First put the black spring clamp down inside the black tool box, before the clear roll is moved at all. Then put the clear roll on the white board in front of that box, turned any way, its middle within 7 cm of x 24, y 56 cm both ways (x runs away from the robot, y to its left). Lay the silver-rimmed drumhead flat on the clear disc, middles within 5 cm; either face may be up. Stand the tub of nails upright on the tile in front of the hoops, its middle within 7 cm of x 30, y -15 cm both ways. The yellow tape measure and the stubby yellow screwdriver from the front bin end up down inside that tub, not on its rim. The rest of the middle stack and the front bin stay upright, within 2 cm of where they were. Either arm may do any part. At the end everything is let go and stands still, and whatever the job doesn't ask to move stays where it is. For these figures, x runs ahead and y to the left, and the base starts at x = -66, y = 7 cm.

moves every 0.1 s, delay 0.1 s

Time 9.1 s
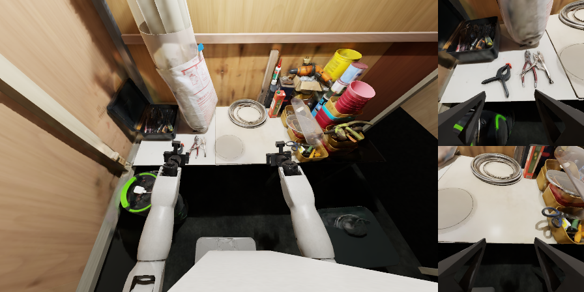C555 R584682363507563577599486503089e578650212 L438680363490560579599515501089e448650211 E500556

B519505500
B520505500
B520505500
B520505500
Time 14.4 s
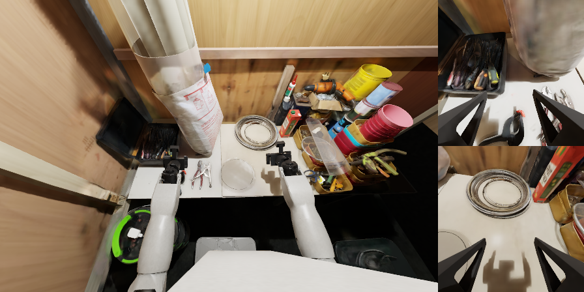C555 R585683362506563577599486503089e580651211 L438682352487559580599513507082e454650200 E500556

L504510463501495497500
L502510463501494498494
L504511463501494497494
L505511463500494497500
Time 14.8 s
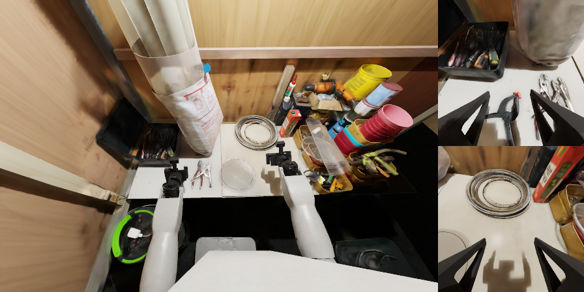C555 R585683362506563577599486503089e580651211 L440687339483558580599510514072e460648187 E500556

L504511462500494497494e507489466
L503510462501495497494e503487465
L503510464501496497500
L501513462500494498490
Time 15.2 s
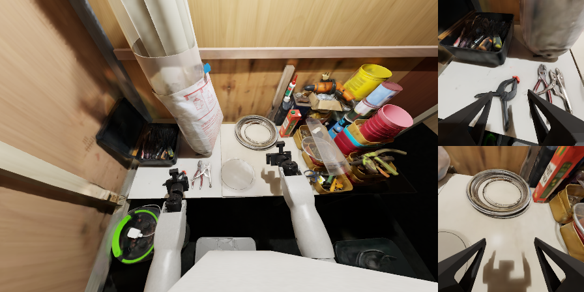C555 R585683362506563577599486503089e580651211 L441691325480558579598505521064e465645174 E500556

L502512465500493497490e505486471
L505511469501495497495e499487474
L503508477500498498500
L495509487
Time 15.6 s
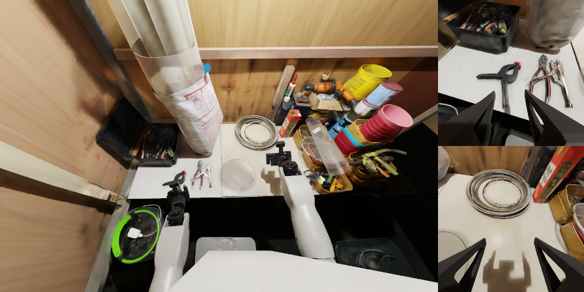C555 R585683362506563577599486503089e580651211 L443696313476558578596501528054e467641165 E500556

L496511495500498500500
L498510499e485499501
L498510499e482499501
L498507500
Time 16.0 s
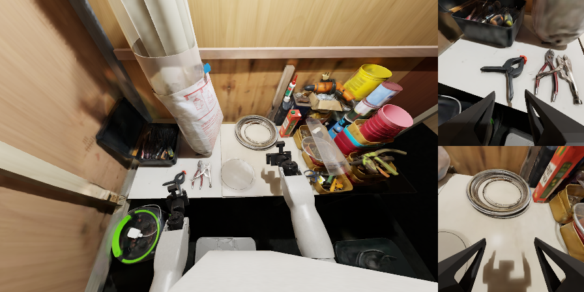C555 R585683362506563577599486503089e580651211 L442700309475558577595500531054e466640163 E500556

L493505500
L499505500
L500505500501499499500
L499506500e491499501
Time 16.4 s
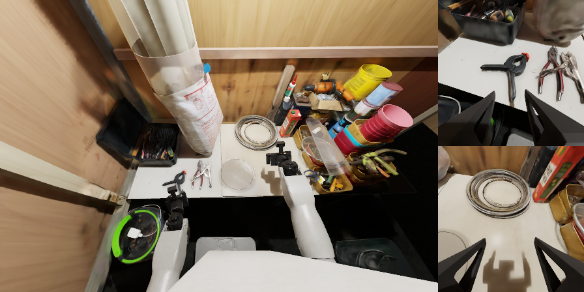C555 R585683362506563577599486503089e580651211 L440703309474558577595501531054e462640163 E500556

L500503500e491499501
hold
L497497501
L499497501
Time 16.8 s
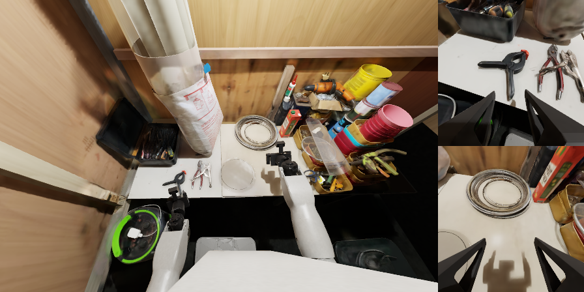C555 R585683362506563577599486503089e580651211 L441705309475558577595500531054e460640163 E500556

L500498501
L500498501
L500498501
L500498501
hold
hold
hold
L500498500
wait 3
L498507509500501500500
L497513517500502500500
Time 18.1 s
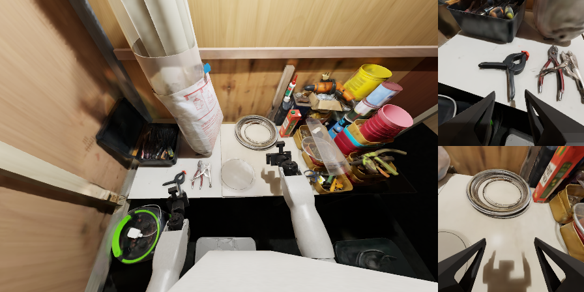C555 R585683362506563577599486503089e580651211 L441705309474558577595500531054e460640163 E500556

L497511516
L497505516
L498505514500502500500
L498509511
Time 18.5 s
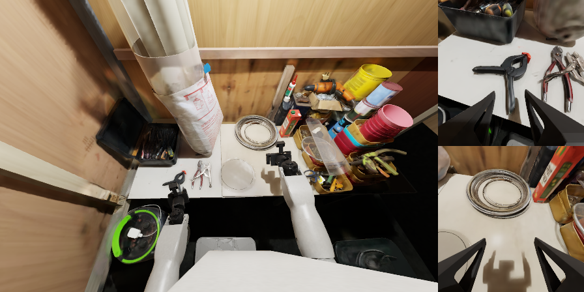C555 R585683362506563577599486503089e580651211 L439709315475557578595500530054e459643169 E500556

L498506508
L499503508
L499503507
L499503507
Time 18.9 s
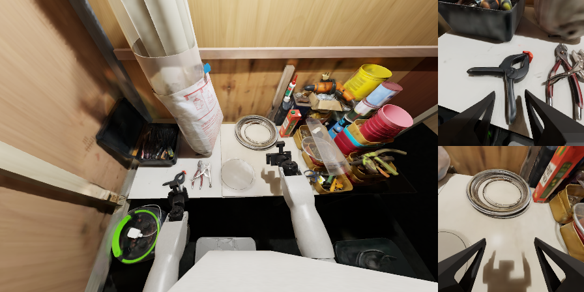C555 R585683362506563577599486503089e580651211 L438712318475558578596501529054e458644173 E500556

L499503507
L499503507
L499502506
L499500503500500500460
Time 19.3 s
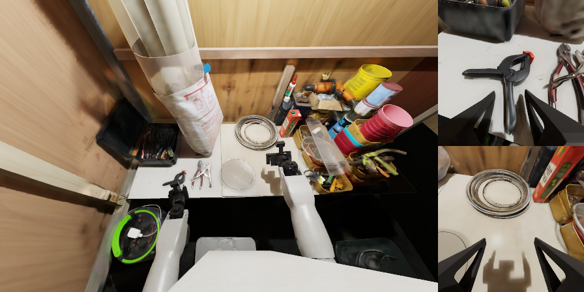C555 R585683362506563577599486503089e580651211 L438714320475558578596501529054e458645175 E500556

L500498501500500500460
L500499500500500499460
L501499500500500499480
L501499499500501500484
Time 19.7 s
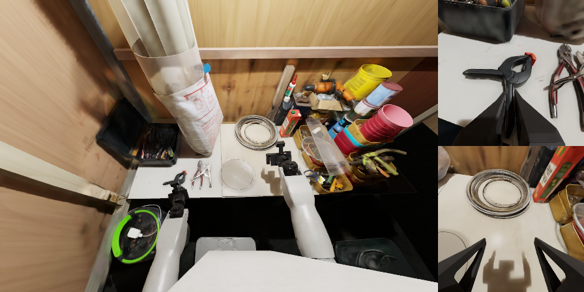C555 R585683362506563577599486503089e580651211 L438714321475558578596501529016e458646176 E500556

L501499500500501500484
L500499500500500500484
hold
hold
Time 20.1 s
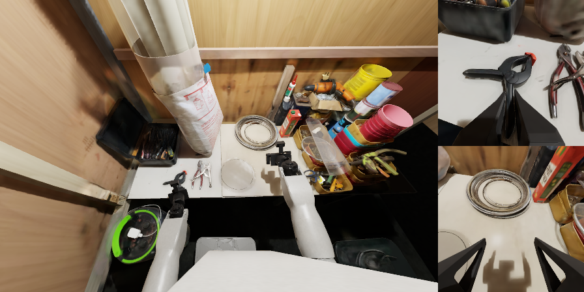C555 R585683362506563577599486503089e580651211 L438714321476558578596501529016e457646176 E500556

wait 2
R507496495502498496500 L499484502
R515493490504496491500 L497469504
R519492486505495489500 L497457507
R516498487503497492500 L495469506
R515498488503497493493 L494472507
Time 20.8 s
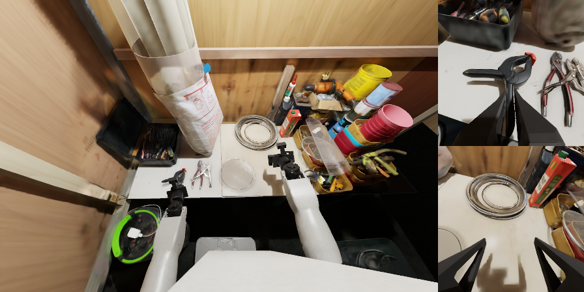C555 R589680359508558581597476507089e586650206 L438705322477558578596500528016e457645175 E500556

R516494488504495491493 L493469509
R519494486505495489495 L491460513
R515497489503497492500 L492469511
R513497489503497493495 L489477517502502500490
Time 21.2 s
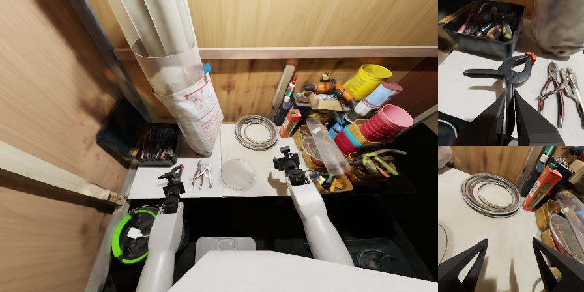C555 R595679355510552585593465511082e594648200 L435695325477559577596501529016e455645176 E500556

R516494488504495491495 L484480523501503500490
R519492486505495489500 L478476530501504500490
R515498488502497492500 L484478524
R515496490503497493500 L486485525502502501490
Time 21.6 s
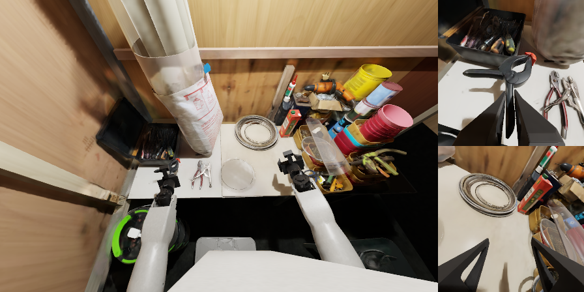C555 R599676351510546588588454514077e601645195 L429689332479559578597500526016e450647181 E500556

R516493489504496491500 L483492527500503501490
R519493486505495489500 L480494531500504500490
R515497488503497492500 L482489524
R516496490503497493492 L480485526502502501490
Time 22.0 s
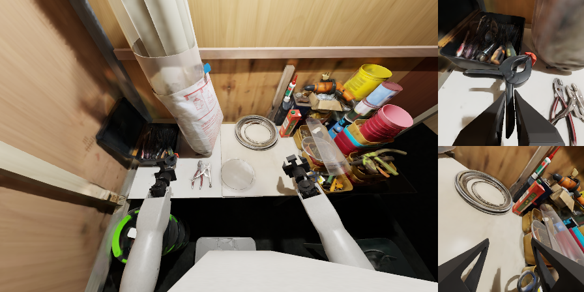C555 R605675347510539591581444515077e608642190 L423688341483559578598500521016e444648190 E500556

R516493489504496491492 L482489529501504500490
R518492486505495489495 L480493532500504500490
R515497488502497492500 L483490524
R515497489503497493496 L482487525502502501490
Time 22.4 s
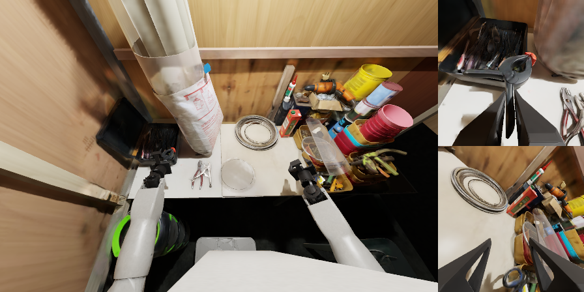C555 R610673344510533594573434515069e614638185 L417687351486559579598500517016e437648199 E500556

R515494489505495491500 L482490528501504500490
R519492487505495489500 L478493532500504500490
R514498488502497493500 L483489525
R516496490503497493495 L484486528502502501490
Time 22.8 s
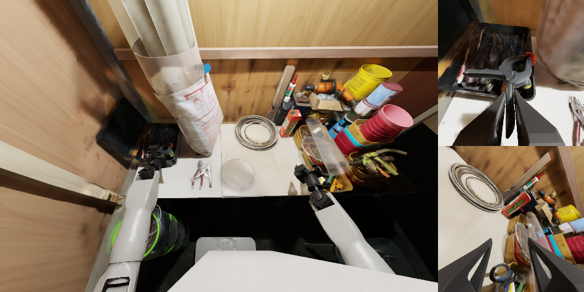C555 R616670340508525596564425515066e620634182 L410686360489560580599500513016e431647208 E500556

R515494489504495491495 L486490531502503500490
R519493486505495489500 L483495536501504500490
R515498488502497492500 L487490527
R515498490502497493495 L488487529
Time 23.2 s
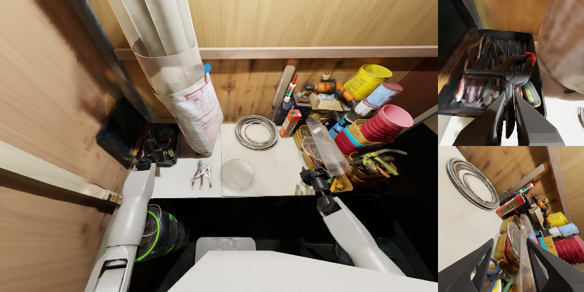C555 R620668337505519598556418513061e625630179 L406686369493560580600500509016e427645218 E500556

R515495490504496491495 L492490534
R519493487505495489500 L491495540
R514496490503497493500 L495491529
R515498491503497493494 L497490531
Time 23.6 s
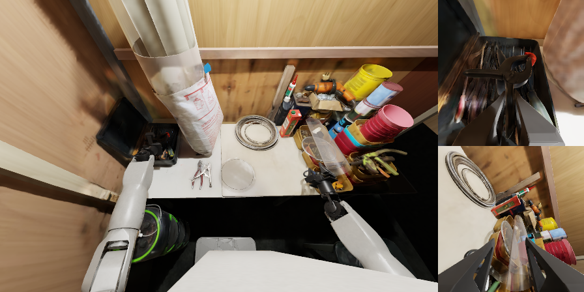C555 R627666333502512599544411510056e630625176 L402685381493559580600500509016e425643231 E500556

R515496492504496491494 L499496535
R518496490504495489500 L497504538
R514499492502497493500 L499494529
R522496492503497492500 L500497522
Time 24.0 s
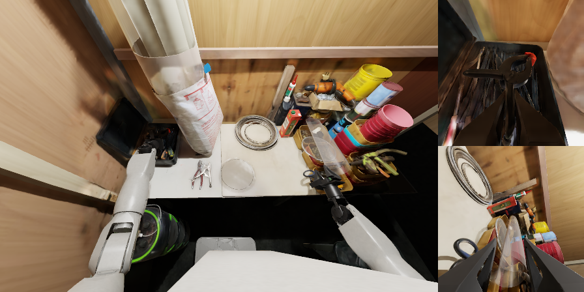C555 R633665329498507600533406507050e634621174 L400687392492559580600501509016e425640242 E500556

R529495489505497489500 L500508517
R526496489503497490500 L498515510
R531501492501499491500 L502514506
R533499494502500491500 L503512505
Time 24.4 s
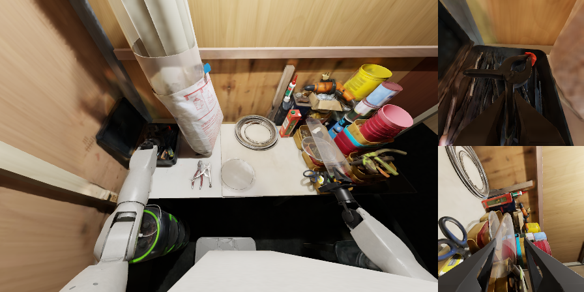C555 R643664326495502600521402503050e639617174 L399690398492558581600501509016e427638249 E500556

R535498495503500491500 L502513505
R527499496502500493500 L502506505
R521501497501500494500 L502500504
R519501498501500495500 L502498502
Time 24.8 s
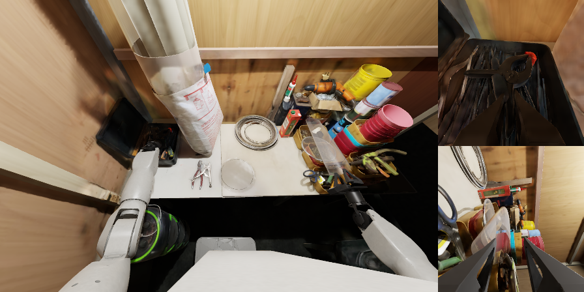C555 R654664325495499600510400500050e642614175 L399696399492558581600500509016e428637251 E500556

R517499499501500496500 L502497501
R516498500501500496500 L502497501
R513497500501500496500 L502497501
R511497500 L501498501
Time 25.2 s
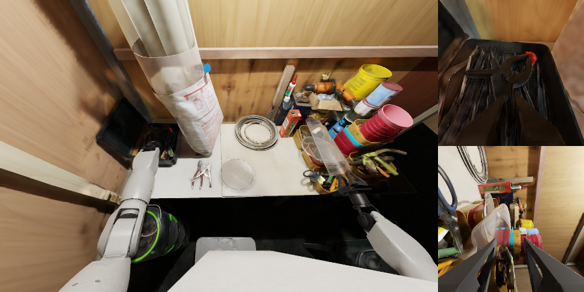C555 R659665323495499600505400499050e643613176 L399696399492558581600500509016e428637252 E500556

R510498500501500498500 L502498501
R509497500 L501498501
R509497501501500498500 L501498500
R508496501501500497500 L500498500
